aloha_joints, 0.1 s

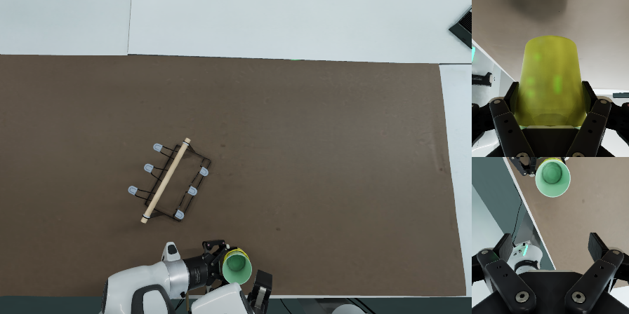R joints 30 -13 23 -103 2 82 -17, 247 -33 355, -5 -15 -99, 95 -32 0, 88. L joints -15 -18 -40 -158 -115 140 -48, 260 -6 88, 6 -82 -58, 100 9 -3, 71. Camera 457 13 865, 14 -2 -99, 0 -100 2
[-0.264, -0.308, -0.702, -2.758, -2.002, 2.447, -0.846, 0.81, 0.528, -0.235, 0.405, -1.799, 0.031, 1.436, -0.303, 1.00]

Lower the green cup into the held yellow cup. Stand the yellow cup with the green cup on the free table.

[-0.236, -0.212, -0.724, -2.722, -2.049, 2.480, -0.733, 0.36, 0.527, -0.233, 0.406, -1.796, 0.030, 1.435, -0.302, 1.00]
